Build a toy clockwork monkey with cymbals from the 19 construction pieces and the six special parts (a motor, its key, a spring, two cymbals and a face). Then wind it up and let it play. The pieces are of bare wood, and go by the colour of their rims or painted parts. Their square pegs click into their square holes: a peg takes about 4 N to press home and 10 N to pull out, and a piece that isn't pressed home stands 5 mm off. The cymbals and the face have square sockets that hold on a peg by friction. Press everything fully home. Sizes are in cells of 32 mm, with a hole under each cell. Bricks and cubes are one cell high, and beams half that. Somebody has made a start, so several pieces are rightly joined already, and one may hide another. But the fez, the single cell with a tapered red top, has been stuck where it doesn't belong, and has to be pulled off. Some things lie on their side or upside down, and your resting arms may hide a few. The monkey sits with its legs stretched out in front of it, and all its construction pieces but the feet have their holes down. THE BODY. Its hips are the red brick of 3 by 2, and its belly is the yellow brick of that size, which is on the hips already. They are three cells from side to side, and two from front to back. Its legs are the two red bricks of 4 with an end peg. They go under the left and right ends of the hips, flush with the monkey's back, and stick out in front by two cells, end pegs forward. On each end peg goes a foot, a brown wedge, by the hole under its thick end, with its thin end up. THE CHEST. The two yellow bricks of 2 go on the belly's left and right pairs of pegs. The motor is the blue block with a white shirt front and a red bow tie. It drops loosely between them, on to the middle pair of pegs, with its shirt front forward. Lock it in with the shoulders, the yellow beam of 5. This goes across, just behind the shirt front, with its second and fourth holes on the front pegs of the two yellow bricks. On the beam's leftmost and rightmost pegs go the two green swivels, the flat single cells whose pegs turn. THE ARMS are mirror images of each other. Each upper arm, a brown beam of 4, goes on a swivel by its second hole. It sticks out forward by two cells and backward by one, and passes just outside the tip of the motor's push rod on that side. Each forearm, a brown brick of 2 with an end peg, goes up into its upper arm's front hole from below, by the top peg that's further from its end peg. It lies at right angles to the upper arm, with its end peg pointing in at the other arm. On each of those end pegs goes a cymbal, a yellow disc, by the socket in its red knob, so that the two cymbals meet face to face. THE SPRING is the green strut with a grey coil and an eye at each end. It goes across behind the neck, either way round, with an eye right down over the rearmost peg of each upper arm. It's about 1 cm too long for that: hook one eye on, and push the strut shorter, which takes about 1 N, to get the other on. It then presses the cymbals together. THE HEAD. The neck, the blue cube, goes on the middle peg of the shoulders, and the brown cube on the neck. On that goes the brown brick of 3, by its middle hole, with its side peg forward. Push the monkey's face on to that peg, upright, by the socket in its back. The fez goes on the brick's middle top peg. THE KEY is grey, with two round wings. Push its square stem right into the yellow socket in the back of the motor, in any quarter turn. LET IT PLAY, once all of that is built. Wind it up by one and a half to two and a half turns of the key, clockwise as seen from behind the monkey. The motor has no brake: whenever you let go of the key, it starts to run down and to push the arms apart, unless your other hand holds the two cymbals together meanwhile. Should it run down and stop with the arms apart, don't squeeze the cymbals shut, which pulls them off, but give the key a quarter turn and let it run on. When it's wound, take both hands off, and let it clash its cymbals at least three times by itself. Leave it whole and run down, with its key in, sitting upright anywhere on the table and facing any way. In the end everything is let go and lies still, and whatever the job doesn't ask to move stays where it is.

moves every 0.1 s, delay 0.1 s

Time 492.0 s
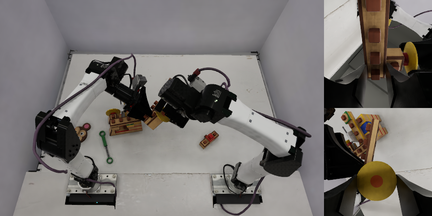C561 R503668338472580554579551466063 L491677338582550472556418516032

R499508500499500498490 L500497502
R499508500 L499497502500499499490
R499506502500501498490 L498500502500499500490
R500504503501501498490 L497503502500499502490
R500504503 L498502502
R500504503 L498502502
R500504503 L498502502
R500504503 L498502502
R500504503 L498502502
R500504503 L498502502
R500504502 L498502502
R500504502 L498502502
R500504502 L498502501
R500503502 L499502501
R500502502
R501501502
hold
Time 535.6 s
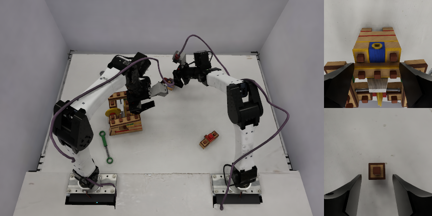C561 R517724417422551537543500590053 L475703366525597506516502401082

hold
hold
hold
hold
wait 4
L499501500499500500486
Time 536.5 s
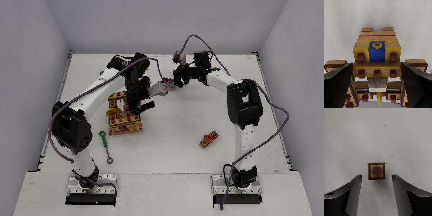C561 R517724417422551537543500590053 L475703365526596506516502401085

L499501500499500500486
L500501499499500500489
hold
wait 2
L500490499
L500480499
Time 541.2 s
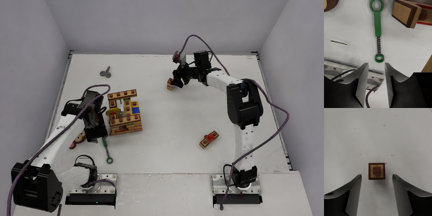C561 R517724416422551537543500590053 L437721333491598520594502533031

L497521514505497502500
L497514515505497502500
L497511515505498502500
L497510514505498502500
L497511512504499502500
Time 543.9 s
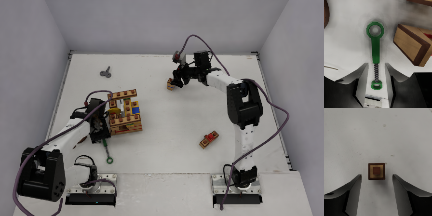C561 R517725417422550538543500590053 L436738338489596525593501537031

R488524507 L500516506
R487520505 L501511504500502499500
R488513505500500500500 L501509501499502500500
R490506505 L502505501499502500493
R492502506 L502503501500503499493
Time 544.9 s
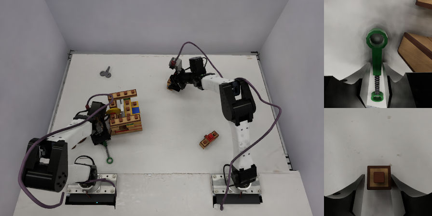C561 R514736417422552535542501591042 L435743339488596524593502538024

R495492507
R495493506 L502500500500502499488
R497496503 L502500500500501499488
L501500500500501499491
hold
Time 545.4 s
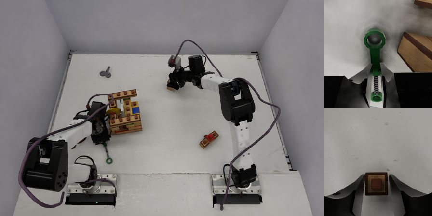C561 R513734419422550537543500591042 L435743339489596524593502536014

hold
hold
R501501499500500500460 L500500500500500500487
R501501499500500500460 L500500500500500500487
R501501499500500500469 L500500500500499500488
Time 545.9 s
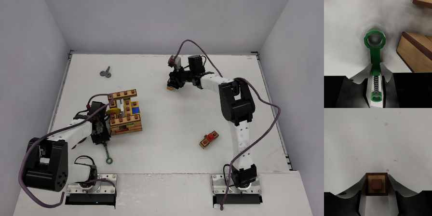C561 R513734419422551537543500590032 L435743339490597524593501535014

R501501499500500500469
R501501499500500500469
R501493499 L500492500
R501485499 L500483500
R501474498 L500472500
R501462498 L500460501
R501462499 L500466502
R501463500 L500478498
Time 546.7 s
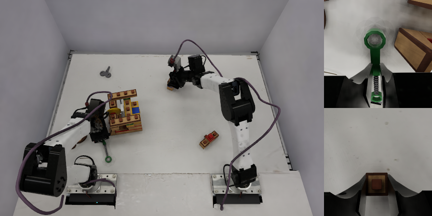C561 R513733418423552535543502590032 L436735340490596526593500535014

R500464501 L499491494
R500467502503500501490 L499495494
R500468502504500501490 L500495498
R499469504504500502490 L500494500
R499476503504500502490 L501494501
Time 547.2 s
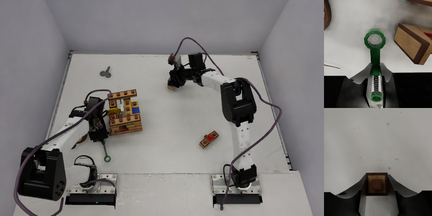C561 R513727418422552536543502590032 L435734338490597523594502535014

R499489502 L501495503
R500503499 L500497502
R501510498 L500498501
R501511498
R501510498
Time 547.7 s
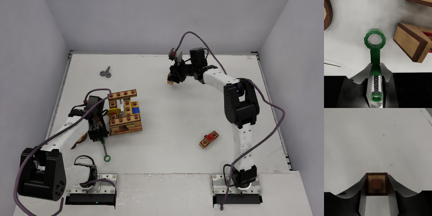C561 R513722419422549538543499590032 L435733338490597523593501536014

R501510498
R500510498
R500510498
R500509498
R500509498
R500509498
R500508498
R500506499
R500503499
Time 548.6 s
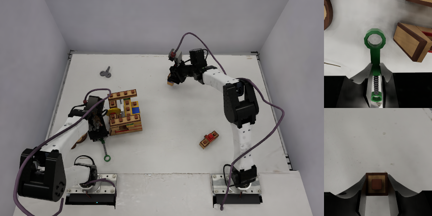C561 R513724419422550537543500590032 L435733338490597524593501536014

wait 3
L501491501
L502481502501501501490
L503461503
L502447502
L503438500
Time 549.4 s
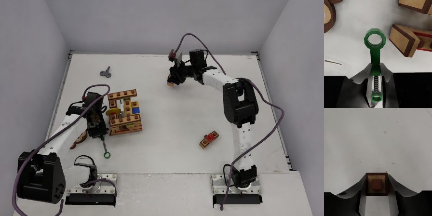C561 R513724419422551537543501590032 L436725341490596527593499536014

L502437497496501502490
L505440498495502503490
L507445502493503504490
L514452510493504504490
L517457518495504505490
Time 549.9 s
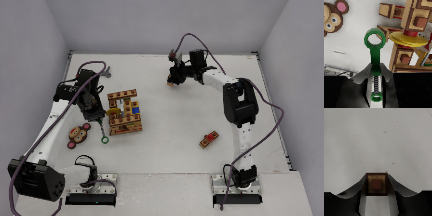C561 R513724419422551537543501590032 L440695350492594534594496533014

L525464524497504505490
L530469529499505505490
L532481527500504505490
L531489525500504504490
L530495521501503504490
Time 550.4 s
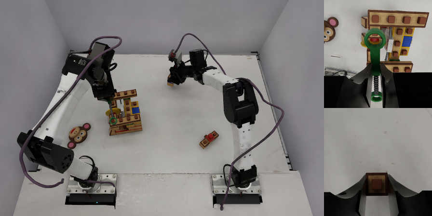C561 R513724419422551537543501590032 L453681362494592538597496525014

L532499520502503504490
L536502520503503504490
L536506518503503503490
L524506514503502503490
L518512512503501503490
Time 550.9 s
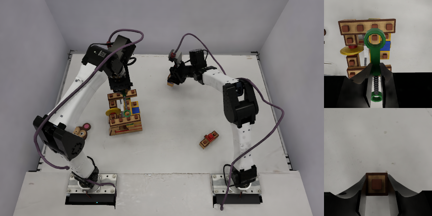C561 R513724419422551537543501590032 L466680368496591541598496519014

L515514511504500502490
L517517512504500502490
L516521511503501502490
L511523509
L506523508
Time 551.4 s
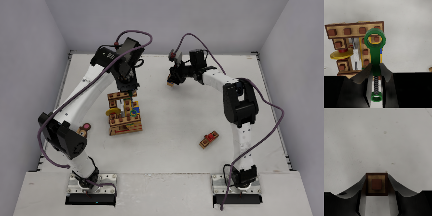C561 R513724419422550537543501590032 L471682370497590544598495517014

L504521507
L503519506
L503517506
L502517505
L502513504
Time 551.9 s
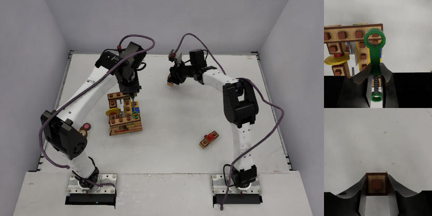C561 R513724419422550537543501590032 L472688371496590543598496517014

L501509504
L501505503
L501505503
L500505502
L500505502
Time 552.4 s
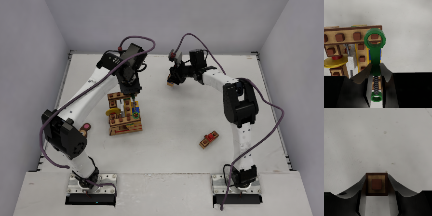C561 R513724419422550537543501590032 L472689372496590544598496517014

L500504501
L500502501
hold
hold
hold
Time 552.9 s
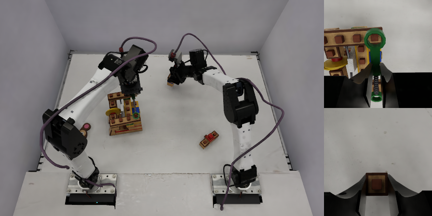C561 R513724419422550537543501590032 L473690372494589545598497517014

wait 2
L500503499
L500506500498500501490
L501508501
L502508502497500501490
L502511503497500502490
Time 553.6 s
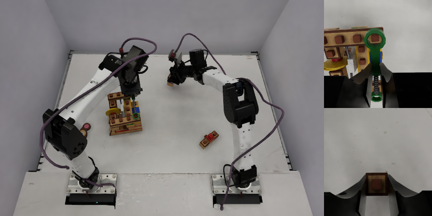C561 R513724419422550537543501590032 L472691372494590544598498517014

L502514503496500502490
L503517503495500503490
L503519504494500503490
L502516503495500503490
L502512502496500502490
L501508499
L501507496
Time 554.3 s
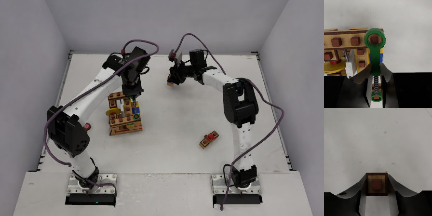C561 R513724419422550537543501590032 L473694372492591542598501518014

L501507494498499501490
L500507491
L500505490
L499503491
L499502495
L499502496
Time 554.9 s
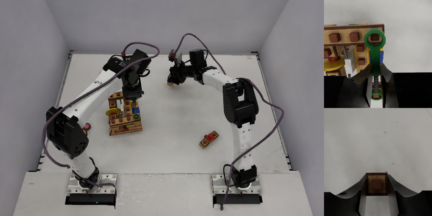C561 R513724419422550537543501590032 L473695370492591541598501518014

L499502497
L499502497
L499502497
L499502497
L499502497
L499502497
L499502497
L499502497
L499502497
L499502498
L499501498
hold
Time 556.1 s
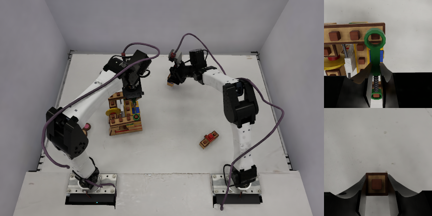C561 R513724419422550537543501590031 L473696370491591541598501519014

hold
L499503499
L499505499
L499507499498500501490
L500507501
L500508502498501502490
L500510502497501502490
L500512503497501502490
L500513503496501503490
L500515503496501503490
L500517503495501503490
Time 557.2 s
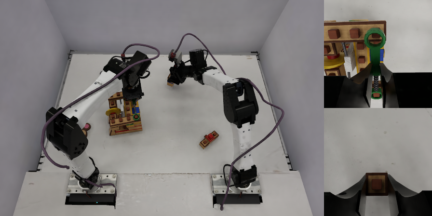C561 R513724419422550537543501590032 L473696369491591539598501519014

L500515503496501503490
L500513503497501502490
L500512503497501502490
L500512503497501502490
L500512503497501502490
L500512503497501502490
L500512503497501502490
L500511503497501502490
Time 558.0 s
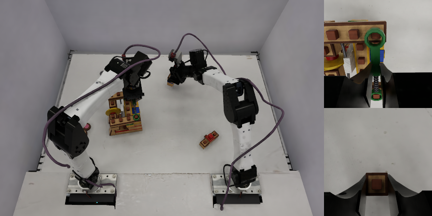C561 R513724419422550537543501590031 L473697369490592539598502519014

L500511502497500502490
L500511502497500502490
L500511502497500502490
L500511502497500502490
L500511502497500502490
L500511502497500502490
L500511502497500502490
L500511502497500502490
L499508503
L498506503498500501490
L498504503
L498502503500500500490
L499501502
L499501502
L499501502
L499501502
L499501502
L499501502
L499501502
L499501502
L499501502
L499501502
L499501502
L499501502
L499501502
L499501502
L499501502
L499500503
L499499503
L499498503
L499497504501501499490
L499497504
L499497504
L499497503
L499497503
L499497503
L499498503
L499497503
L499497503
L499497503
L499497503
L499497503
L499497503
L499497503
L499497503
L499497503
L499496503
L499495503
L499494503
L499493503502500499490
L499494502
L499494502
L499494502
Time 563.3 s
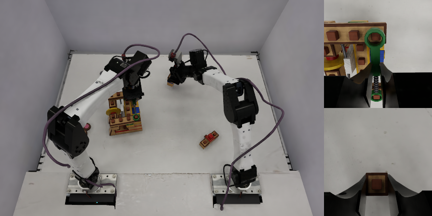C561 R513724419422550537543501590031 L473697370491592539598502519014

L499494502
L500494502
L499494502
L500494502
L500494502
L500494501
L500495501
L500495501
L500495501
L500495501
L500496500
L500497499
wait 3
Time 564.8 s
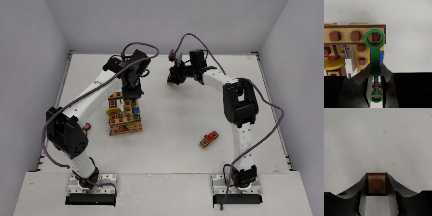C561 R513724419422550537543501590031 L472696370491591540598501519014

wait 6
L501503499
L502504499499500501490
L502505499
L501507499498500501490
L502508500
L502509500497500501490
L502510500497500502490
L502511500497500502490
L502513500496500502490
L502514500496500502490
L502516501495500503490
L502518501495500503490
L502517501495500503490
L502515500496500502490
L502512500496500502490
L502512500497500502490
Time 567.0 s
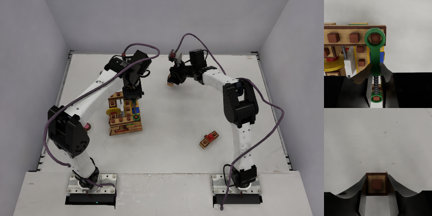C561 R513724419422550537543501590031 L473697370490592539598502519014

L502512500497500502490
L502512500497500502490
L501512500497500502490
L501511500497500502490
L501511500497500502490
L501510500497500501490
L501510500
L500507500
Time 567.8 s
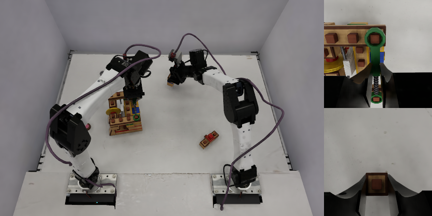C561 R513724419422550537543501590031 L473699370489592537598504519014

L500504500
L500504500
L500504500
L500503500
L500503500
L500504500
L500504500
L500503500
L500504500
L500503500
L500504500500500500514
L500503500500500500514
L500504500500500500513
hold
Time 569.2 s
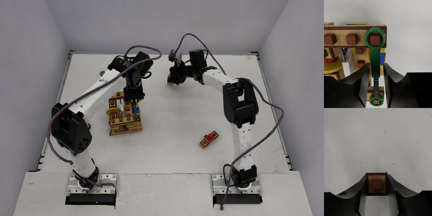C561 R513724419422550537543501590031 L473701370488593535598506518026

L502495502
L502493503503500498500
L502493503503500498500
R498490496500498500490 L502484502502500498500
R496480493500496499490 L501475501
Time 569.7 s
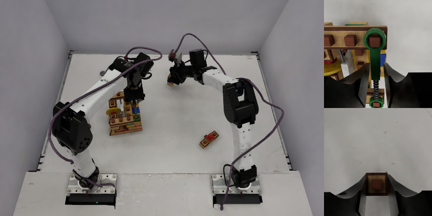C561 R513724419422550537543501590031 L473702370488593535598506518026

R492461485500492499490 L495461505
R488440479501489500490 L487454507501501499500
R483427475503487501490 L478467515498503499500
R481425472504486502490 L470486520495506500500
R481434469503487501490 L469500525493508501500
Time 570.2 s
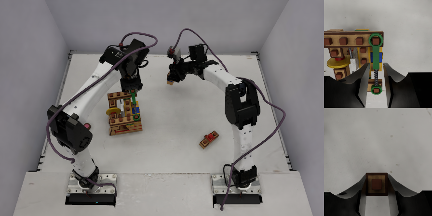C561 R511713415420552531537501593031 L470687375492590542598500519026

R487458474500490500490 L480505517493509501500
R488468472498490499490 L488506521495511499500
R486469470498490499490 L490507525497512497500
R483461467499489499490 L488509533498512496500
R484464472501490500490 L490508528499509497500
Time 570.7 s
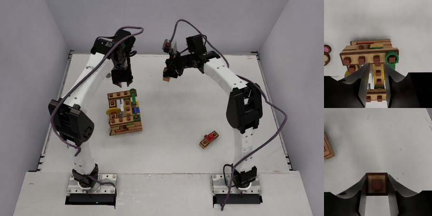C561 R505699407417552521525501597031 L461690385494593536599502512026

R482461469501490501490 L491510531501509496540
R481462467501490501490 L493510533503511496540
R477461464501489501490 L492511540504512495540
R481466470501490501490 L493508534504509496525
R479468467501490501490 L492511535505509496520
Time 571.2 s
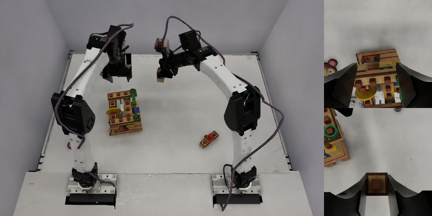C561 R496690398416552512515501599031 L454696396499593536600500504081

R478471466501490501490 L492512534506510496509
R474472462501490501490 L489514540507511495500
R478475468501491501490 L492512533505509496500
R477476467501491502490 L489515534505509497500
R477477468501492502490 L489514535506510497500
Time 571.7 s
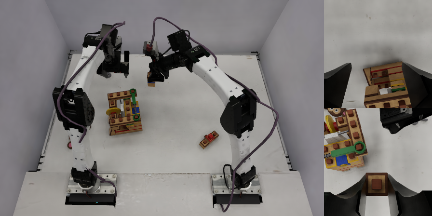C561 R488685389415552504505501600031 L449702404503592538600498498089

R472479464501491501490 L487513540508511496500
R478480471501493501490 L491509534507509496500
R475481469501493502490 L487511534508509497500
R475488470500494501490 L485511534509510497500
R472491467499493500490 L483514538510511497500
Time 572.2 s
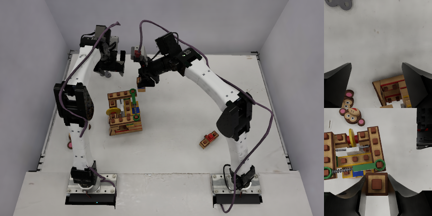C561 R477681378414551495494499600031 L443709414507590542599497490089

R478491475500495500490 L487512531508509497500
R476493475500495500490 L484516531508509498500
R477500477499496499490 L483516532509510498500
R475505475498496498490 L479516536510511498500
R478512480498497498490 L475521536510511499500
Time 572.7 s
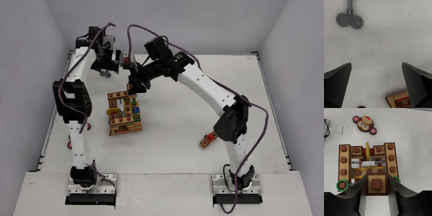C561 R468678367414550488485498599031 L435715423511587548598498482089

R482520486498498498490 L471523536510511500500
R488526495 L474518534511511500500
R493527501498502497490 L484508528510510499500
R496525503499502498490 L490505526510509499500
R496521504 L493504524510508499500
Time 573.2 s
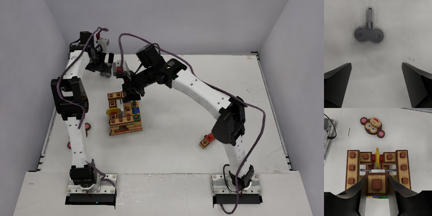C561 R464683362415550484481499598031 L424725430512586550597500476089

R497522503 L493505524509508499500
R497517502 L493507521508507498500
R497507502 L495510517506505498500
R497501502 L499508515505504498500
R498498501 L503506514505504497500
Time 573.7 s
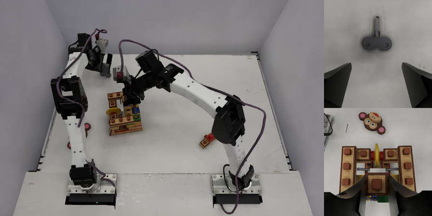C561 R463690363415551484481500598031 L421729435514583554596503472089

L506508512504504497500
L506510511503504497500
L507511510502504497500
L506509509502504497500
L505506508502503497500
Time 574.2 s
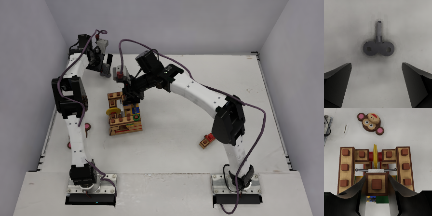C561 R463690363415551485482500598031 L421732436514582555596503472089

R500497499 L504501508503503498500
R500497499 L504498509503503498500
R501496500 L504498508503503498500
R501496500 L504499508503503498500
R501496500 L504498507503503498500
